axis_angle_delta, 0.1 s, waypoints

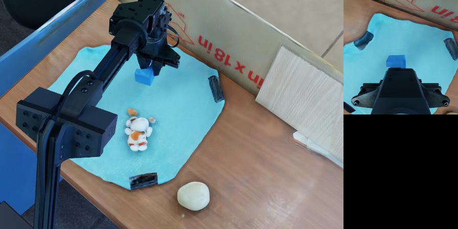R 375 142 68, -3 0 -100, 34 -94 -1, 16. Camera 50 -192 847, 32 28 -90, 66 -75 0

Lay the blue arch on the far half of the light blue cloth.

position: 0.4 0.9 -2.5; rotation: 0.24 -0.97 -0.02 1.0; gripper: 0.0
